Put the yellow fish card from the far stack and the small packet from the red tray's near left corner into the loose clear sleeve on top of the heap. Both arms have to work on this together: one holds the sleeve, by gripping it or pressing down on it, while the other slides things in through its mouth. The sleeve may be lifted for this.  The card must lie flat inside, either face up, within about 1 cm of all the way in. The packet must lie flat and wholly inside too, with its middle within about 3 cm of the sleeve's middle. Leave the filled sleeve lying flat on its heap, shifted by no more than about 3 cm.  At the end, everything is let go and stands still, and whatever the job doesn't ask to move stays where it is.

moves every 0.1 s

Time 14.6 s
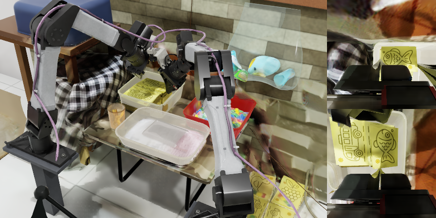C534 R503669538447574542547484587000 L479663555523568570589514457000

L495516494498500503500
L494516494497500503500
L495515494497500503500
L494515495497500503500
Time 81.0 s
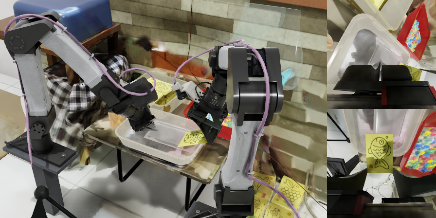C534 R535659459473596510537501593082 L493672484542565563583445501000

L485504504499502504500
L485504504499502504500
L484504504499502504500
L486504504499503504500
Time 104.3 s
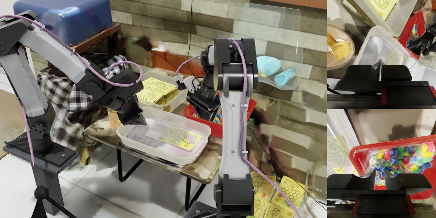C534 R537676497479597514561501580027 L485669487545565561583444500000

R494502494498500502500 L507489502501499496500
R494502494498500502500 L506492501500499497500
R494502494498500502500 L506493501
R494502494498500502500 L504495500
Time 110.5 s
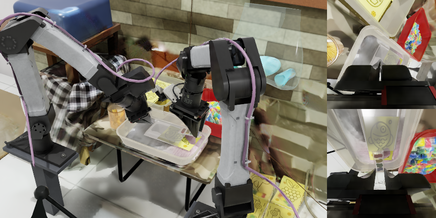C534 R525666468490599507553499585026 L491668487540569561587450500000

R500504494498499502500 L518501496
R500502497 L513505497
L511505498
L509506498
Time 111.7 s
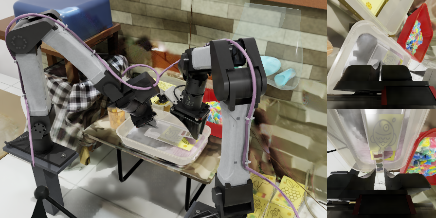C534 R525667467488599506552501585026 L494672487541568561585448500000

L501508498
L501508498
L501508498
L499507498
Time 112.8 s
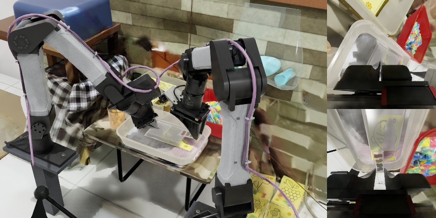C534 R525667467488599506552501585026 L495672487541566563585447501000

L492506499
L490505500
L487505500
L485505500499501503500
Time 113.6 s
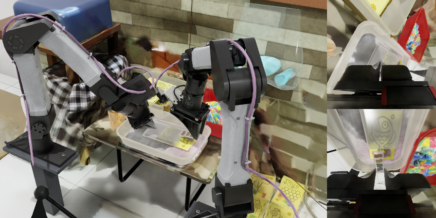C534 R525667467488599506552501585026 L492672487543565563583445501000

L484505502499502504500
L485505503499502504500
L488505503499502505500
L490505503499502505500
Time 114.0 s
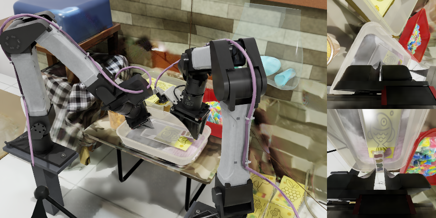C534 R525667467488599506552501585026 L491672487543565562583444501000

L490504503500502504500
L490504502500502504500
L490504503500502505500
L492504502500501504500
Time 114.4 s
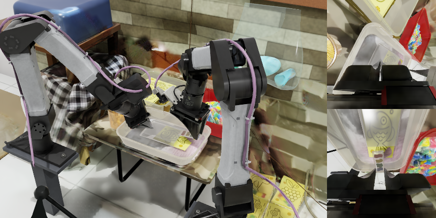C534 R525667467488599506552501585026 L490673487543566562584445501000

L494504502500501504500
L495504501500501503500
L495504501
L495504501
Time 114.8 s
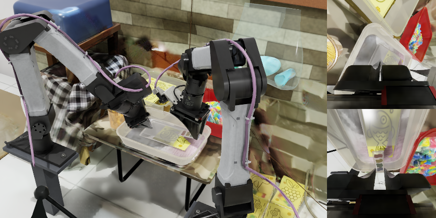C534 R525667467488599506552501585026 L490673487543567561584446500000

L495504501
R500500500499501498500 L495504501
R500501501498501496500 L494504501
R500502502496502493500 L492504501
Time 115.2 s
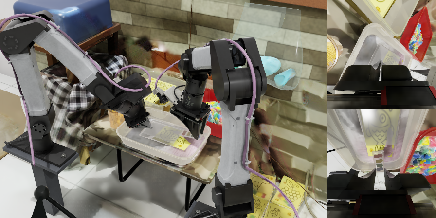C534 R526667467490599506553500585026 L489673487543567561584446500000

R499502504495502491500 L491504502
R498504508495503490500 L492504502
R497505508495503490500 L493504502
R497505507496503490500 L494504501
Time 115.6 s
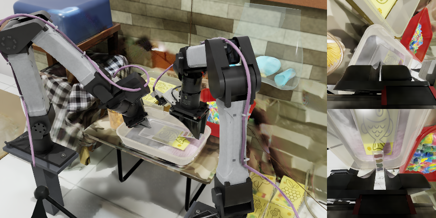C534 R526667467498600501554500584026 L488673488543567561584446500000

R497504507497503491500 L494504501
R497503506498502494500 L495504501
R497503505499501496500 L495504501
R496502504 L495504501
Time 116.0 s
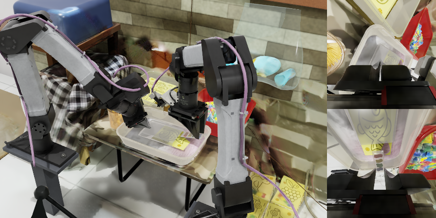C534 R527667468504600499556498583026 L488673488543567561584446500000

R496503503 L495504501
R495503504 L495504501
R496503502 L495504501
R498502501 L495503501
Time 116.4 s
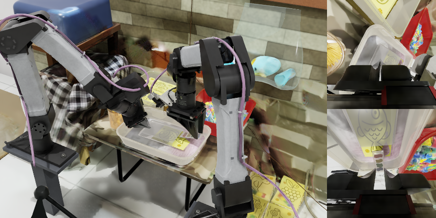C534 R526668469505600498556498583026 L488673488543567561584446500000

R499500501 L495503501
L496504501
L496504501
L496503501
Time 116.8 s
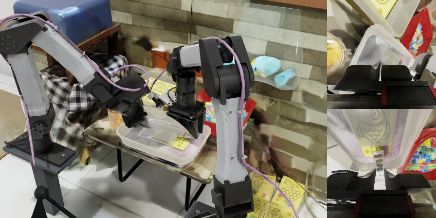C534 R525668469505600499556498583026 L488673488543567561584446500000

L496504501
R499502499 L496503501
R499505499500500501500 L496504501
R499507499 L496503501
R499510498500500502500 L496503501
R500511496 L496503501
R501514493498500502500 L496503501
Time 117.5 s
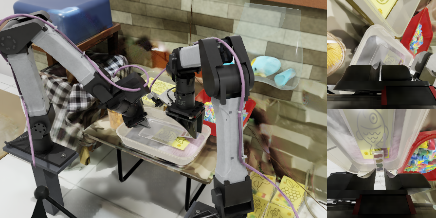C534 R525669470505600501556497583026 L488673488543567561584446500000

R501515492498500502500 L496503501
R501513493 L496503501
R500513492499500504500 L496503501
R499513493500500505500 L496503501
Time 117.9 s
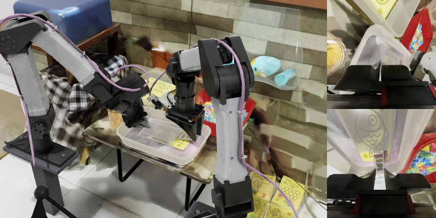C534 R525672471504600502556496583026 L488673488543567561584446500000

R498512492500499507500 L496503501
R498509493501499508500 L496503501
R497507495501499508500 L496503501
R497504496502499509500 L496503501
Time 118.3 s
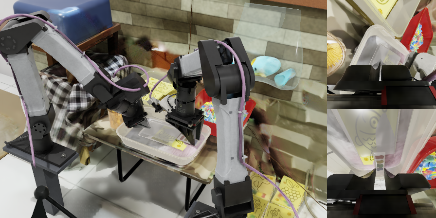C534 R524676470500600504556497583026 L488673488543567561584446500000

R494503497502499509500 L496503500
R493502497502499509500 L496503500
R494501497502499508500 L496503500
R494499497502499508500 L496503500
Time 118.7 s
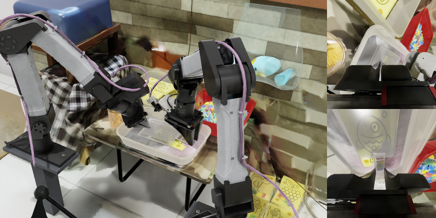C534 R522676471495600506556498583026 L488673488543567561584446500000

R493498498502499508500 L497503500
R492497498501499507500 L497503500
R491495498501499507500 L497503500
R492495498501499506500 L497503500
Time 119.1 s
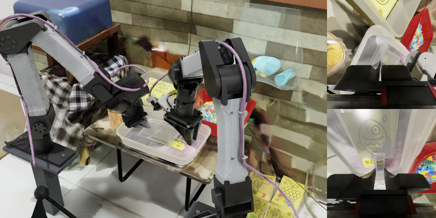C534 R521676472493600507556498583026 L488673488543567561584447500000

R490494500501499507500 L497503500
R489493502502499507500 L497503500
R488493502502499507500 L497503500
R487492504502499507500 L497503500
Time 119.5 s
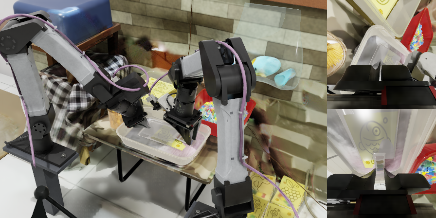C534 R521676472492599507556499583026 L488673488542567561585447500000

R486492505502500507500 L497503500
R485492506503500507500 L497503500
R483493506502499507500 L497503500
R482494507502499507500 L497504500
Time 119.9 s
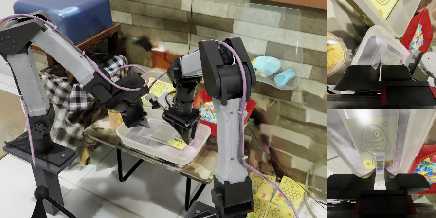C534 R519675473491599508556499583026 L488673488542567561585447500000

R482494508502499507500 L498504500
R484495507502500507500 L498504499
R485495506502500506500 L498504499
R486496505502500506500 L498504499
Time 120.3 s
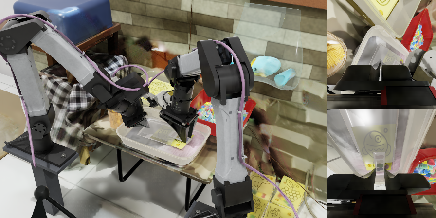C534 R517675474490599508556499583026 L487673488542567561585447500000

R488496505502499506500 L498503499
R490496504502499505500 L498504499
R490496504501499505500 L498504499
R491496504501499505500 L498504499
R491496504502499505500 L498504499
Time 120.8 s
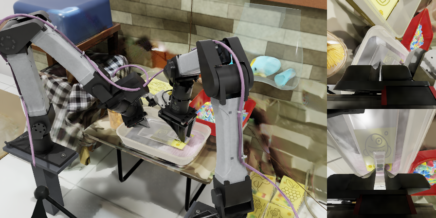C534 R516675474489599509556499583026 L487673488542567561585447500000

R492497503501500504500 L498504499
R494497502501500504500 L498503499
R496497502 L498503499
R497498501 L498503499
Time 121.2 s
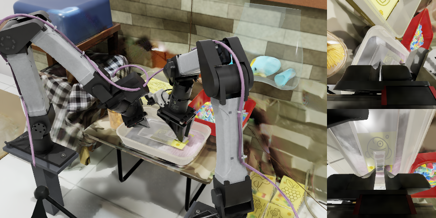C534 R514675474485599509556501583026 L487673488542567561585447500000

R499498501 L498503499
R500498501 L498503499
R501498501 L498503499
R501498501 L498503499
R502498501 L498503499
R502498501 L498503499
R501498501 L498503499
R501498501 L498503499
R501498501 L498503499
R501498501 L498503499
R501499501 L498503499
R501499501 L498503499
R501499500 L498503499
R501499500 L498504499
L498503499
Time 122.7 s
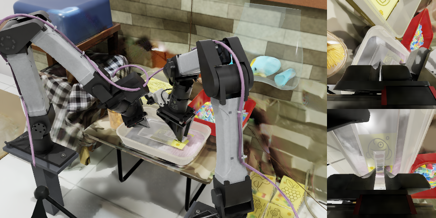C534 R514675475484598509556501583026 L487673488542567561585447500000

R501499500501500499514 L498504499
R501499500501500499513 L498503499
R502500500500500499508 L498503499
R502503498 L498503499
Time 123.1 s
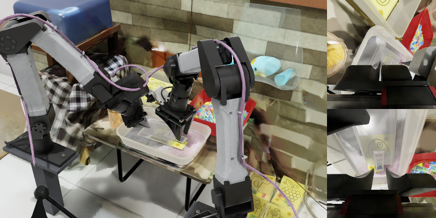C534 R513673475484598511556500583038 L487673488542567561585447500000

R502504498 L498503499
R502504498 L498503499
R502499498 L498503499
R502495497 L498503499
R504493497502499504500 L498503499
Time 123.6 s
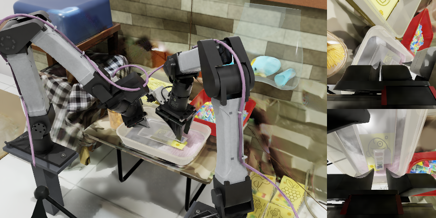C534 R514672475484598510556500583038 L487673488542567561585447500000

R507493496506498510500 L498503499
R509494491509496516500 L498503499
R513499485508495518500 L498503499
R508504484504494515500 L498503499
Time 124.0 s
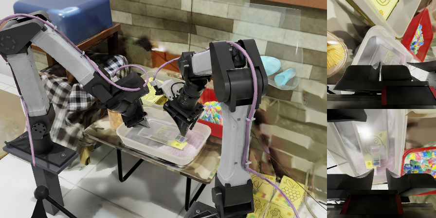C534 R518669476472593523557497582038 L487673488542567561585447500000

R503507483502492514500 L498503499
R501507485503492514500 L498503499
R503506485504493514500 L498503499
R502504487503494513500 L498503499
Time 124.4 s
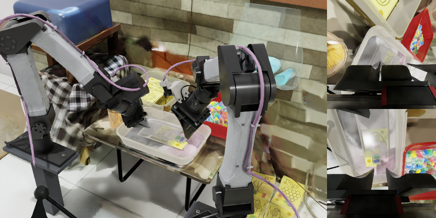C534 R520669474460587528555498584038 L487673488542567561585447500000

R500504487503493513500 L498503499
R500505487504493513500 L498503499
R500505486503494511500 L498503499
R498504488501495508500 L498503499
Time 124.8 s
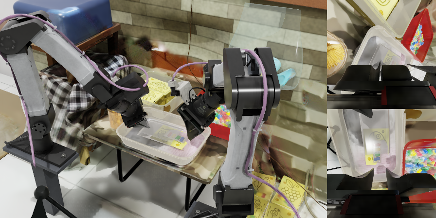C534 R522669472452582531553499585038 L487673488542567561585447500000

R496504490500495506500 L498503499
R496505491499496504500 L498503499
R497506491499497504500 L498503499
R498506491499498503500 L498503499
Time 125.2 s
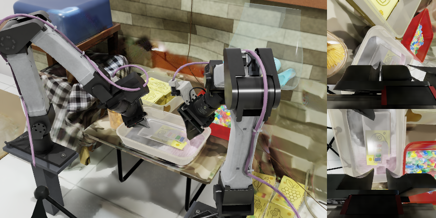C534 R521669472449580531551499586038 L487673488542567561585447500000

R499506491499498503500 L498503499
R499504494499498502500 L498503499
R499502497 L498503499
R499501498 L498503499
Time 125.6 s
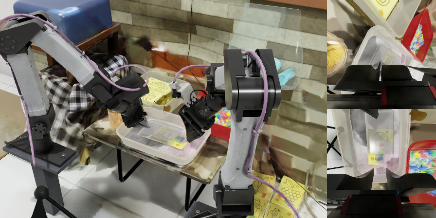C534 R521670470447579529550501587038 L487673488542567561585447500000

R500502498 L498503499
L498503499
L498503499
L498503499
L498503499
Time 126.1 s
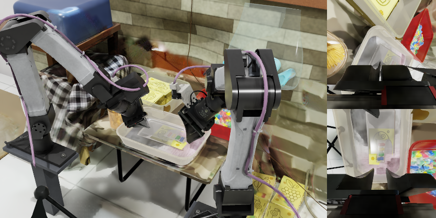C534 R521670470446579529549502587038 L487673488542567561585447500000

R501502501500500500474 L498504499
R501505501500500500474 L498505499
R501509501500499500485 L498505499
R501514500 L498505499
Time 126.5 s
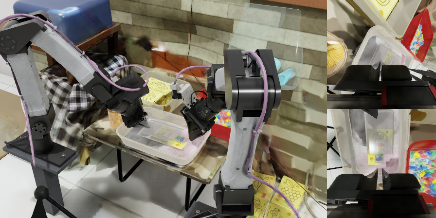C534 R521670471446579531549499587013 L487673488542567561585447500000

R502517500 L498505499
R502520499496499500500 L498505499
R500519498497499503500 L498505499
R498517499500499505500 L498505499
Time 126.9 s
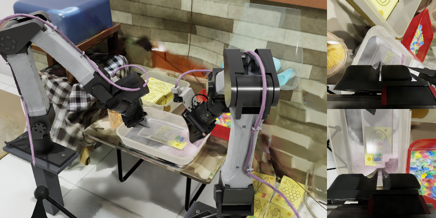C534 R522674472445577532549498587013 L487673488542567561585447500000

R496513498501499509500 L498505499
R494511497501499511500 L498505499
R491510497501498512500 L498505499
R488510497501498512500 L498505499
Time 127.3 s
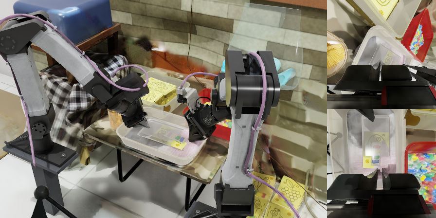C534 R521674474437568538549496587013 L487673488542567562585447500000

R486511497500499512500 L499505499
R485511497498499512500 L499505499
R483511496497499512500 L499505498
R484512495496500512500 L499505498
